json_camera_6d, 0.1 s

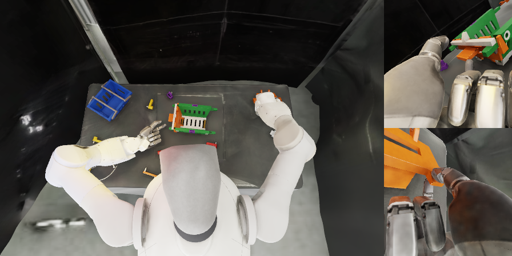R 465 -149 1262, 32 -64 70, -2 -75 -67, 6, tips -42 -86 193, -41 -100 193, -25 -77 96, -5 -80 91, 13 -87 82. L -152 -18 1168, 81 -59 -4, 28 32 91, 48, tips -50 68 198, -49 125 198, -25 77 98, -4 79 93, 14 85 83. Camera 1210, 0 -32 -95
{"right": {"position": [0.465, -0.149, 1.262], "rotation": [-0.946, -0.199, 0.254, -0.022, -0.746, -0.665], "gripper": 0.006, "thumb": [-0.042, -0.086, 0.193], "index": [-0.041, -0.100, 0.193], "middle": [-0.025, -0.077, 0.096], "ring": [-0.005, -0.080, 0.091], "little": [0.013, -0.087, 0.082]}, "left": {"position": [-0.152, -0.018, 1.168], "rotation": [0.520, 0.742, -0.423, 0.276, 0.322, 0.905], "gripper": 0.048, "thumb": [-0.050, 0.068, 0.198], "index": [-0.049, 0.125, 0.198], "middle": [-0.025, 0.077, 0.098], "ring": [-0.004, 0.079, 0.093], "little": [0.014, 0.085, 0.083]}}

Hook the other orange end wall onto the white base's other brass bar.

{"right": {"position": [0.465, -0.152, 1.253], "rotation": [-0.945, -0.201, 0.257, -0.024, -0.744, -0.668], "gripper": 0.000, "thumb": [-0.042, -0.086, 0.193], "index": [-0.042, -0.100, 0.194], "middle": [-0.025, -0.077, 0.096], "ring": [-0.005, -0.080, 0.091], "little": [0.013, -0.087, 0.082]}, "left": {"position": [-0.152, -0.018, 1.168], "rotation": [0.520, 0.743, -0.422, 0.276, 0.322, 0.906], "gripper": 0.050, "thumb": [-0.050, 0.068, 0.198], "index": [-0.048, 0.125, 0.198], "middle": [-0.025, 0.077, 0.098], "ring": [-0.004, 0.079, 0.093], "little": [0.014, 0.085, 0.083]}}
